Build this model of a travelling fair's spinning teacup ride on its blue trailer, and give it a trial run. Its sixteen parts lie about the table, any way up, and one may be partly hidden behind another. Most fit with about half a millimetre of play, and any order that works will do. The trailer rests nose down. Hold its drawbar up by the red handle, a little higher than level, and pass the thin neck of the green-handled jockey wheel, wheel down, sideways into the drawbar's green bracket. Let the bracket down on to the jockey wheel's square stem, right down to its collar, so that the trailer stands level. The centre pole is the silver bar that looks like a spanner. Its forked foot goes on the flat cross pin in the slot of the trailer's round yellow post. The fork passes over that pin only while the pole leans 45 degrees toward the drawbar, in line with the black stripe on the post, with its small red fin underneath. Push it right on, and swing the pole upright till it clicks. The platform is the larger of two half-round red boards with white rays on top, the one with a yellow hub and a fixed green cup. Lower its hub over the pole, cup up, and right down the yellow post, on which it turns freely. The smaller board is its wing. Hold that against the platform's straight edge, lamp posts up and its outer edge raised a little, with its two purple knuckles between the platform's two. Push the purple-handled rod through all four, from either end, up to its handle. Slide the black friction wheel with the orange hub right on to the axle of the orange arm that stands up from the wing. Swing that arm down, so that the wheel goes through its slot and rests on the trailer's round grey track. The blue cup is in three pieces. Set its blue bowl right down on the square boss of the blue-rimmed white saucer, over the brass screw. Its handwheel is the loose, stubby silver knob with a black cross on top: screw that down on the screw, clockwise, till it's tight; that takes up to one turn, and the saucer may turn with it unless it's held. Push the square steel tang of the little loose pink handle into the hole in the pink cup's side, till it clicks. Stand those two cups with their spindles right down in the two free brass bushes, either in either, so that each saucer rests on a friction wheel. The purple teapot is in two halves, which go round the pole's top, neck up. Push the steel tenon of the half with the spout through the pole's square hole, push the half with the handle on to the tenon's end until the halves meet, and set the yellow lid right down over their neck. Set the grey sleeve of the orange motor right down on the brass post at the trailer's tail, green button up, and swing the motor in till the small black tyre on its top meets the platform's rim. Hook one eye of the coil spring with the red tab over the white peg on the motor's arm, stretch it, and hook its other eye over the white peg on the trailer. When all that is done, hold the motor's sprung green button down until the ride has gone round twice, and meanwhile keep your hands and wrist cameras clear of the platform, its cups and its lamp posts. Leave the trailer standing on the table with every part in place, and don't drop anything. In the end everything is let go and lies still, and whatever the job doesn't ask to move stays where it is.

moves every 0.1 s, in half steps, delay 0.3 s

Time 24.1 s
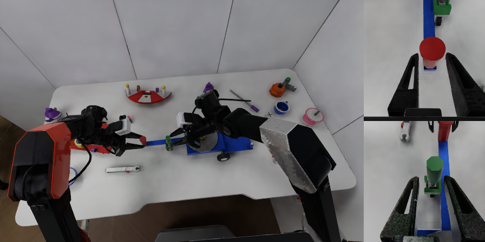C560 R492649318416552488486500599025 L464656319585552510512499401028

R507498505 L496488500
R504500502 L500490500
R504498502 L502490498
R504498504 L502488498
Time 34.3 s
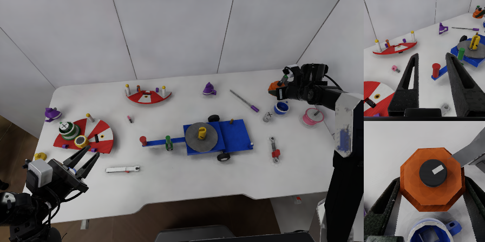C560 R601658381482571568596496529059 L442617294556500583583500444028

R422494390494468501490
R418496392496466504490
R407496401496460504490
R400496410494456501490
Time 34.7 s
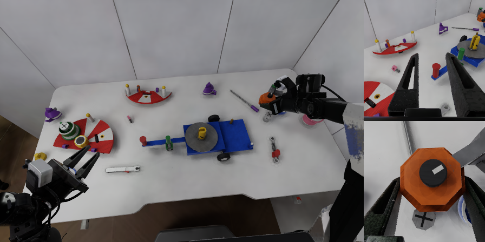C560 R586655362469572561587496549059 L442617294556500583583500444028

R397496418494452503490
R397496420494452503490
R417506430496462504490
R430514440496468504490
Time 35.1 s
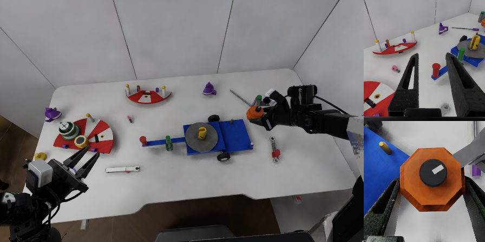C560 R569653345452573550570498571059 L442617294556500583583500444028

R457520457496478502490
R471518471496486502490
R486514482496494502490
R493510489496496502490
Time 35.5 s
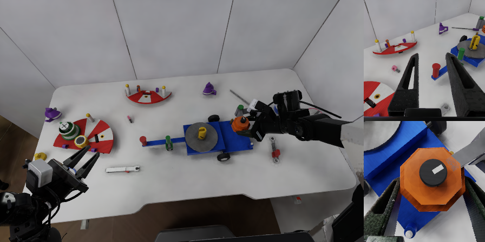C560 R554653334441572536551499586059 L442617294556500583583500444028

R497508492
R497508494
R497508494
R497508494
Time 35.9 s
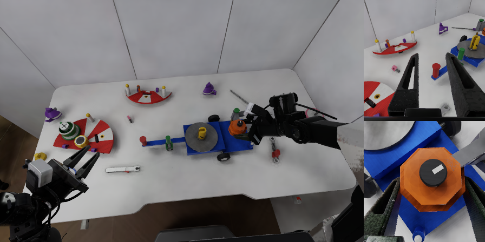C560 R552654331439572534548500588059 L442617294556500583583500444028

R499506494
R499506494
R498504496
hold
hold
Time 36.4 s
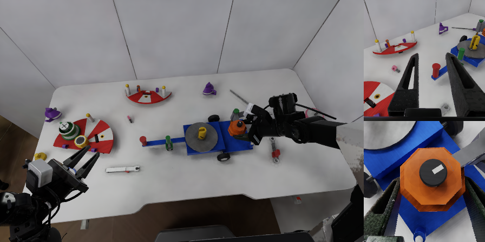C560 R552655331438572533547501588059 L442617294556500583583500444028

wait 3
R498498502
hold
R498498504
hold
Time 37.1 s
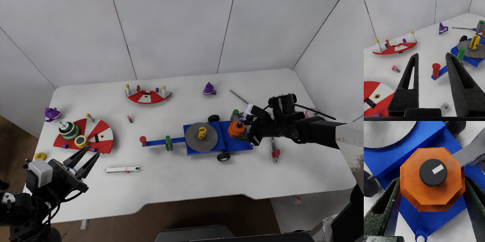C560 R552655331438572532547501588059 L442617294556500583583500444028

hold
hold
hold
R504502502502502502490
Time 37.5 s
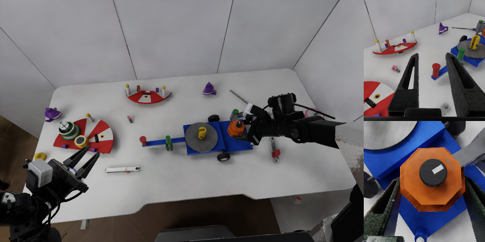C560 R551655331438572532547501588059 L442617294556500583583500444028

R506504503
R504510500
R500514500
R500514498
R500514498
R500514500
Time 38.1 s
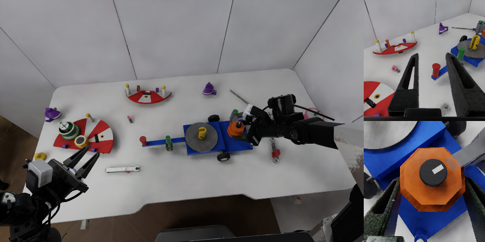C560 R551656331438571532547501588059 L442617294556500583583500444028

R502514500
R502516500
R500500500
hold
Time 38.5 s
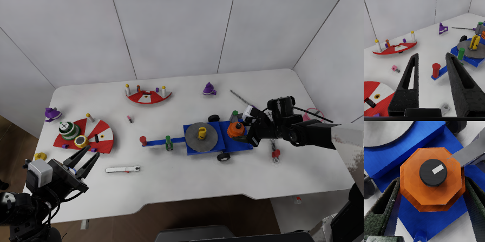C560 R551658331438571533547500588059 L442617294556500583583500444028

hold
hold
hold
R500504498
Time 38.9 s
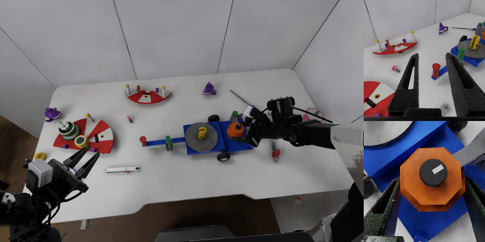C560 R551658331438571533547501588059 L442617294556500583583500444028

R502510498
R502514496
R503516494496500500490
R503516492
R503516492
R505518491494500497490
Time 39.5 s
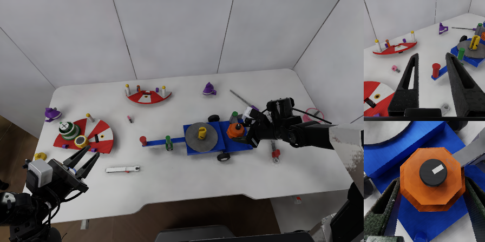C560 R551659331438571533548500588059 L442617294556500583583500444028

R505520491494500497490
R505522489494500497490
R505522489492502497490
R506522487492502497490
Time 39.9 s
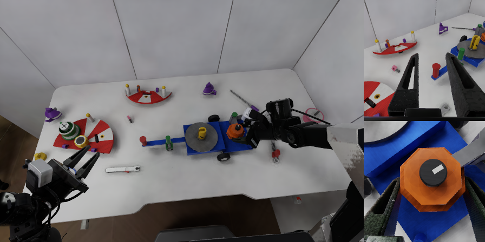C560 R551661331438571533547501588059 L442617294556500583583500444028

R508524487492502497490
R508526485490502497490
R508528483488502497490
R508530481488502497490
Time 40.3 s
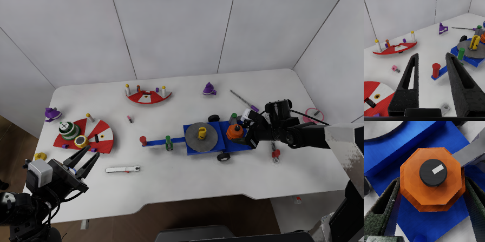C560 R551662331438571533547501588059 L442617294556500583583500444028

R510532479488502497490
R510532479488502497490
R511532477486502496490
R511534477486502496490
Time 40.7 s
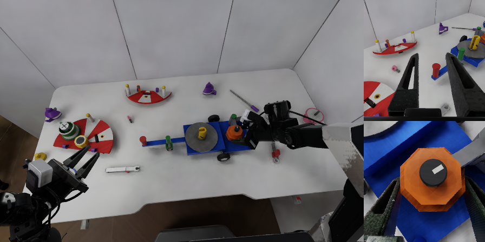C560 R551664331438572533548501588059 L442617294556500583583500444028

R511538475485502494490
R511538475485502494490
R511536475485502494490
R511536475485502494490
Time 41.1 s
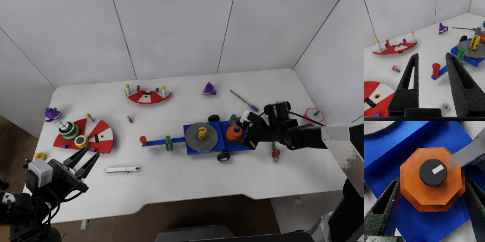C560 R551664331438571533548501588059 L442617294556500583583500444028

R511536475485502494490
R511536475485502494490
R511536475485502494490
R511536475485502494490
R511536475485502494490
R505516489494500497514
R500498502504500500511
R508490499504500500508
R516480500
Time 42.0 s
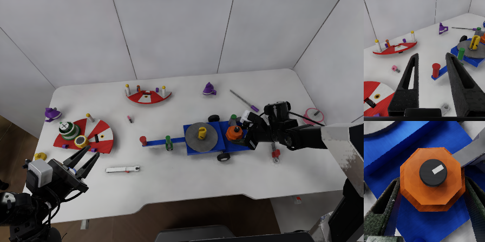C560 R552664331438571533548501588060 L442617294556500583583500444028

R529466491
R540456486
R538454488
R531460492
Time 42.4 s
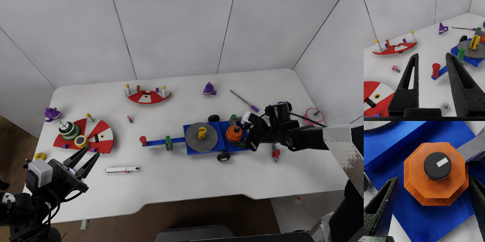C560 R553664329438572532547501588070 L442617294556500583583500444028

R521472496
R516480500
R508488501
R506492503
